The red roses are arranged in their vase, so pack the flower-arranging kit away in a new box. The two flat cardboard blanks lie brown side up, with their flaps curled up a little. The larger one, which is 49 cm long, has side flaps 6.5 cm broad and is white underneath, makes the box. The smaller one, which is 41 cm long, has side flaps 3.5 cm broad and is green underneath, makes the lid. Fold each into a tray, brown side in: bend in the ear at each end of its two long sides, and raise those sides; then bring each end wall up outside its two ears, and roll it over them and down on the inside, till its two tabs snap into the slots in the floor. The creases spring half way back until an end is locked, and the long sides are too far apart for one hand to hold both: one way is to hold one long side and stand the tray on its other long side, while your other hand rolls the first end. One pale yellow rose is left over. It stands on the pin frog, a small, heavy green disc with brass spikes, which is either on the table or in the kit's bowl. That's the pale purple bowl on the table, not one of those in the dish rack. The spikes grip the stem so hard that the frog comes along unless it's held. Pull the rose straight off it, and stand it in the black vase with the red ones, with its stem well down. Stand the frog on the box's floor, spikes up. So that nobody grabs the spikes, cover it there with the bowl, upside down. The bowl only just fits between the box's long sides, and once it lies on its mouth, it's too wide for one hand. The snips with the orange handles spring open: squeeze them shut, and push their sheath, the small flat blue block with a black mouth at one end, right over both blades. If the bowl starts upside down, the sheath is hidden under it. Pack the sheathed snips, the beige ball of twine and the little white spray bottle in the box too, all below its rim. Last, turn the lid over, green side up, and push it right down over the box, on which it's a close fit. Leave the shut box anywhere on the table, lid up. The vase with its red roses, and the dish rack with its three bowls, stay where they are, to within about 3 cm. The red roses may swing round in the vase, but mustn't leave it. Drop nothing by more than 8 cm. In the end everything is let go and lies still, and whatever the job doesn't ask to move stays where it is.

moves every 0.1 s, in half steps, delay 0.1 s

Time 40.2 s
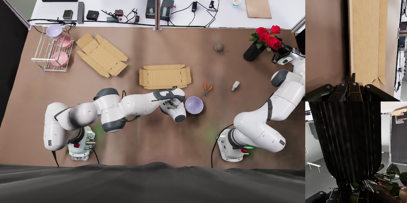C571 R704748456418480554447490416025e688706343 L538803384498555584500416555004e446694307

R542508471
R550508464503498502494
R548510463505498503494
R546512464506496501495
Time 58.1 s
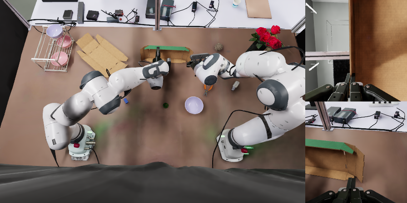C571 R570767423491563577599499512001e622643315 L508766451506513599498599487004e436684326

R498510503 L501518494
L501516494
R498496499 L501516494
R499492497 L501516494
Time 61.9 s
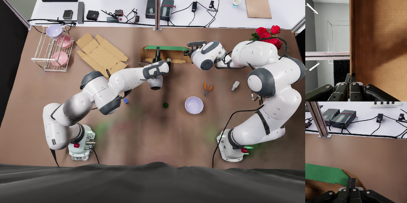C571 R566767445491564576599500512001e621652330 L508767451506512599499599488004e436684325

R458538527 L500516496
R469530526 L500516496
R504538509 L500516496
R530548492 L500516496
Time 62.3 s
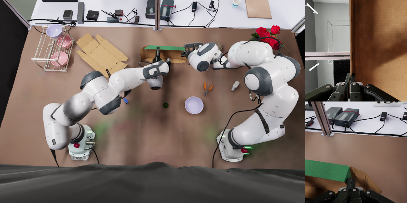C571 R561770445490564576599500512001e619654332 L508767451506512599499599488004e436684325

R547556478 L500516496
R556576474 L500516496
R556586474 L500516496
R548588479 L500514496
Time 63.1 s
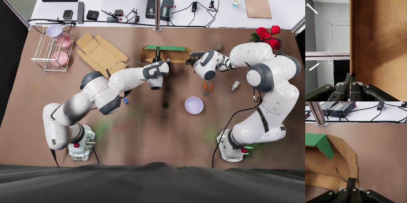C571 R572787438485564575599507514001e624657337 L508767451506512599499599488004e436684325

R501590535487500532498e608596590 L500514496
R495570534490502526498 L500514496
R496566537491502520498 L500514496
R489564533495502513498e564582557 L500514496
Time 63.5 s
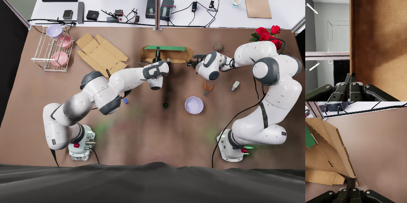C571 R574796440477565572597519513001e635665346 L508767451506512599499599488004e436684325

R476554526498500508498e555576549 L500514496
R476548523 L500514496
R477540521 L500514496
R478532520 L500514496
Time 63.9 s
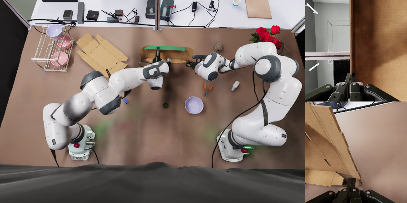C571 R572801442475565572596523513001e641672350 L508767451506512599499599488004e436684325

R481522517e545554525 L500514496
R481518517e549552523 L500514496
R485520515 L500514496
R493526512495504502498 L500514496
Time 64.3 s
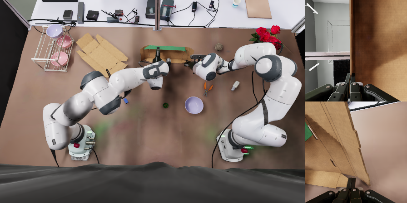C571 R568801443474564572596523515001e643675352 L508767451506512599499599488004e436684325

R491526511495504502498 L500514496
R486522513495504502498e523542520 L500514496
R488520514496504500498e524542518 L500514496
R492520514496504500498 L500514496
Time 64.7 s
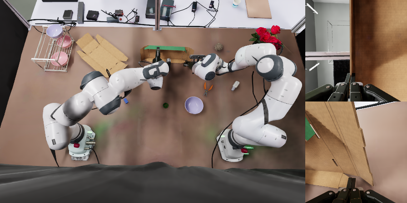C571 R566801443474564572596523515001e645677353 L508767451506512599499599488004e436684325

R496522511495504502498 L500514496
R496522511495504502498 L500514496
R496522511495504502498 L500514496
R496522511 L500514496
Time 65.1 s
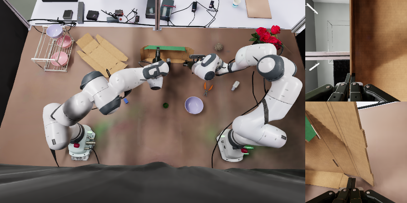C571 R566801443474564572596523514001e647678353 L508767451506512599499599488004e436684325

R495522509 L500514496
R494520506 L501514494
R495516502 L501514494
R493508501 L501514494
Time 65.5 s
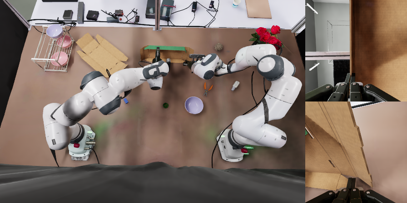C571 R566803444475565571596524512001e648680354 L508767451506512599499599488004e436684325

R493504496 L503512495
R494504494 L503512495
R494504494 L503512495
R494504494 L503512495
R494504494 L503512495
R494504494 L503512495
R494504494 L503512495
R494504494 L503512495
R494504494 L503512495
R493498480500498491498 L503512495
R494494465498498483498 L503512495
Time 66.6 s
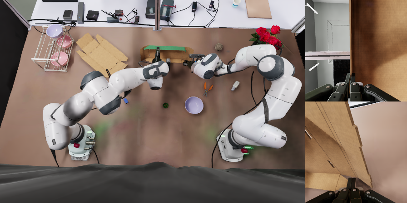C571 R566804445475566571596524512001e649681355 L508767451506512599499599488004e436684325

R490496448498498476498 L496504495495500497497
R489500434500498472498 L491498495495500493497
R489500434498498478498 L491496495495500493497
R494500437499496486498 L490488494494502490497
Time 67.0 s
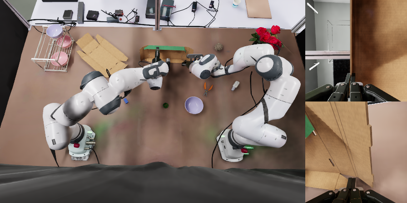C571 R565804444482568572598514511001e645679355 L507767452506512599500599488004e436684325

R500500447498496492498 L489480491493502487497
R507502458496498495498 L493480487495502488497
R511504467 L498480487493502492497
R514504478 L500480488494502494497
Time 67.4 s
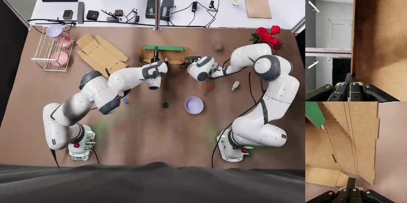C571 R563804441484568572599511512001e642677354 L505767452507512599504599488004e436683325

R516504484 L500482491496502495497
R517504491 L500482491496502495497
R517504491 L500482491
R517502498 L499482493
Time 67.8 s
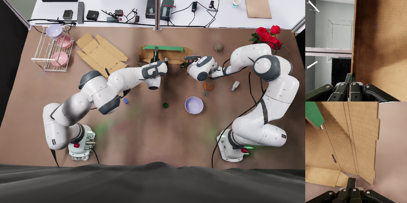C571 R563804441484568571599511512001e642677354 L505767452507513599505599487004e436682325

R517502503 L500484496
R517502507 L501484498
R517502507 L502486501
R518502505 L504488505
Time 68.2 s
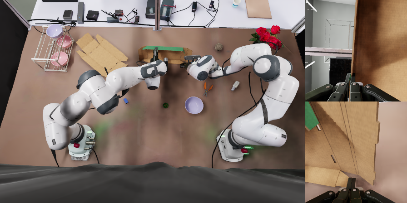C571 R563804441484569571599511513001e642677354 L504766450508515599506599484004e434680325

R519502504 L505490507
R519502504 L505490507
R519502504 L505490507
R519502504 L505492507
R519502504 L505492507
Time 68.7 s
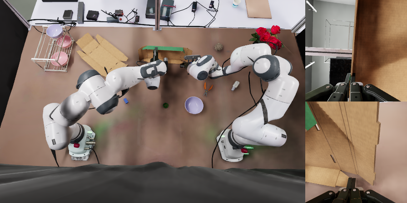C571 R563804441484569571599511513001e641677354 L504766450508515599506599484004e434679325

R519502504 L503494506
R520502502 L504494505
R518502501 L505498503
R517502498 L503500502
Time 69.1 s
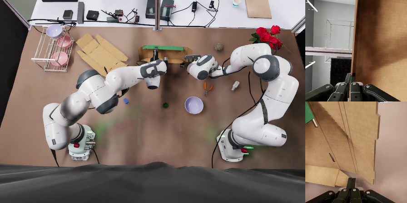C571 R563804442483569571599511513001e641677354 L504765451508514599507599485004e434679325

R517502498 L504502500
R517502498 L504504500
R517502498 L504504500
R517502498 L504504500
R517502498 L503504499
R517502498 L503504499
R517502498 L503504499
R517502498 L503504499
R515498481 L503504499
R516496468 L503506499
R514494459 L503506499
R512494450500500496498 L503504499
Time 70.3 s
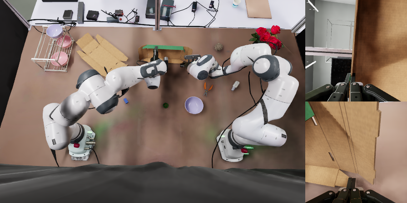C571 R563804442483569571599511513001e641677354 L505764451508514599506599486004e434679325

R511494444499502493498 L503504499
R509494443499502493498
R506492444499502493498
R505492446499500493498
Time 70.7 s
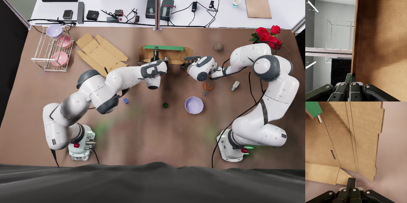C571 R563804439485569570599509513001e641676353 L505765451508514599506599486004e434680325

R504492447499500493498
R504492447499500493498
R505492455
R506492460
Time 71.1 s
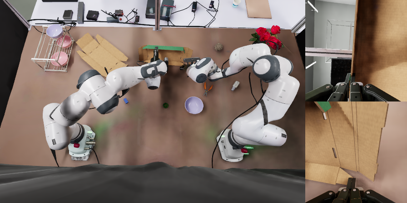C571 R563804435487570570599507512001e639674352 L505765451508514599506599486004e434680325

R508492465
R508492470
R508492470
R507490472
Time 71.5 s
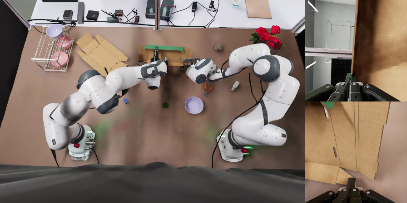C571 R562804434487570570599506512001e639673352 L505765451508514599506599486004e434680325

R508492470
R508492470
R507492472
R507492472
R507490472
R507492472
R507492472
R507492472
R513468473500500500498
R516444475501500503498
R520432461
R526420450
R525428455
R531440465 L494504499
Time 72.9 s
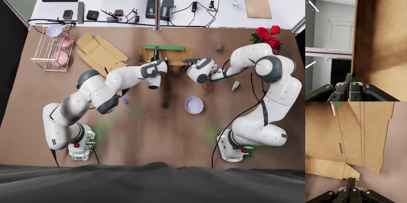C571 R561800431485571569599508514001e639670350 L506764451509513599508599486004e434680325

R538456478504506500498 L488508498
R540468486503506499498 L487508499
R538472489503506499498 L487508499
R537472491503506499498 L487508499
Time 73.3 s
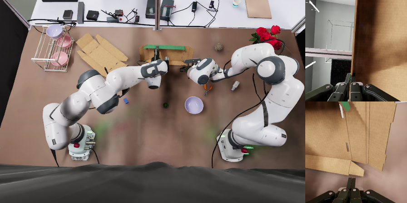C571 R561797428484570569599508515001e638666347 L506764451509513599508599486004e434680325

R533472494 L488508498
R523472497 L489506499
R511476501 L494502499
R501484503
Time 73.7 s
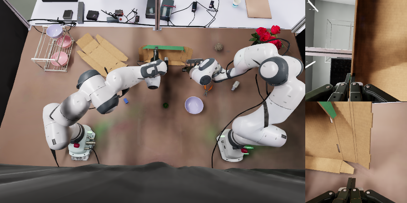C571 R566795427486570570599507512001e640664344 L505765451508514599507599485004e434680325

R495492504 L501496498
R495502504 L501496498
R495506504 L501496498
R495508504 L501496498
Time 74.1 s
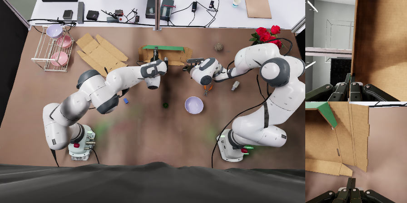C571 R566793427486569571599507512001e639662342 L505765451508514599506599485004e434680325

R496508503 L501496498
R495508504 L501496498
R495508504 L501496498
R495508504 L501496498
R495508504 L501496498
R495508504 L501496498
R495506504 L500496500
R497504505
R497500505
R500500504
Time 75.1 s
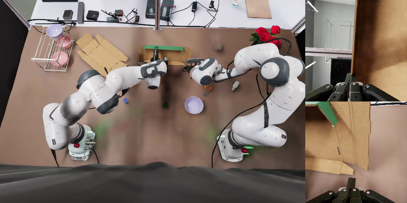C571 R566794427486570570599508512001e639662343 L505765451508514599506599485004e434680325

hold
hold
hold
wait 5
R507496488499500497498 L504492493503500504497
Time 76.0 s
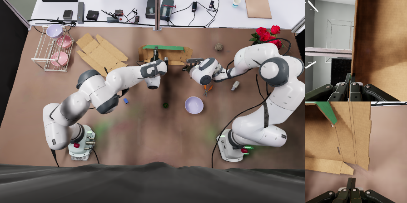C571 R566794427486570570599507512001e639663343 L505765451508514599506599486004e434680325

R513494477500500496498 L508484491504498505497
R515494474 L509482489504498505497
R515494477 L510480487506500506497
R515490481 L509480489505500507497
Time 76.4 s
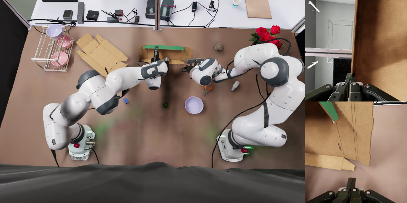C571 R566795426486570570599507513001e639663343 L506763450507512599505599488004e435679324

R515488485 L506482490505500507497
R514486487 L504486493503500506497
R516486488 L503486495504500505497
R515486490 L503486495504500505497
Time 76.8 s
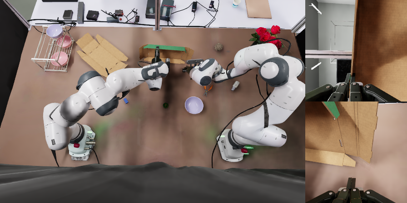C571 R566795426486571570599507513001e639662343 L507760448507509599502600490004e435679323

R515486490 L504484493505498507497
R511486492 L507484492505500507497
R507490495 L506488494
R504494497 L502492497
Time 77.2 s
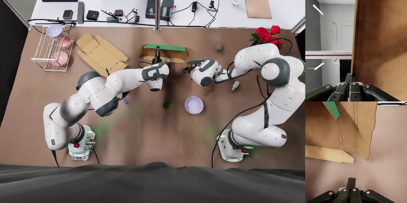C571 R567794424487570570599505513001e639661342 L508759447507507599500600493004e435678322

L500496500
L499496502
R497504501 L498496503
R496504503 L498496503
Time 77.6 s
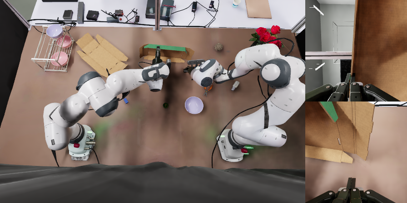C571 R568793424488570571599505512001e638659340 L508758447507507600499600493004e435678321

R495504502 L499498502
R495504502
R495506502
R497506501
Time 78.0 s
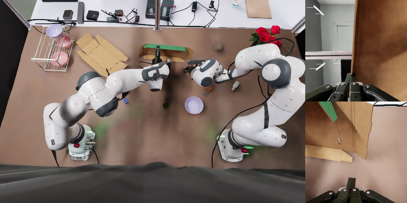C571 R568792424488570571599505512001e638659340 L508758447507507600499600493004e435678321

R497506501
R497506501
R497506501
R496504503
R498504503
R498500503
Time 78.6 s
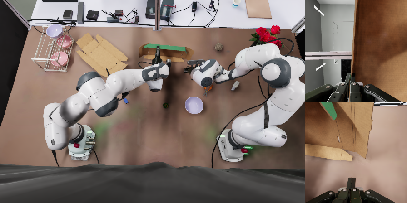C571 R568793424488570570599505512001e639660341 L508758447507507600498600494004e435678321

R497500505
R497498505
R497498505
R498498503
hold
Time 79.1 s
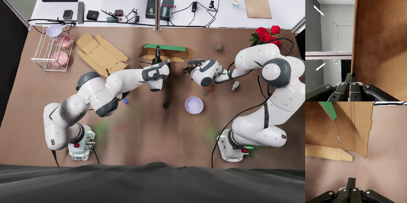C571 R568793424488570570599505512001e639660341 L508758447507507600498600494004e435678321

hold
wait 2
R497518514 L502500501498500492497
R493534528 L502498501497500485497
R493550542501498503498 L502496501498500476497
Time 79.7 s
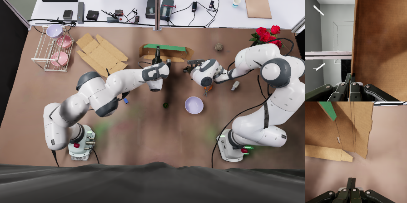C571 R567793425488570571599506511001e639661342 L508758447507507600499600493004e435678321

R490562550 L502494501498500471497
R492552539 L501492503499500477497
R493542542 L501492503500500484497
R492526543 L501492503500500488497
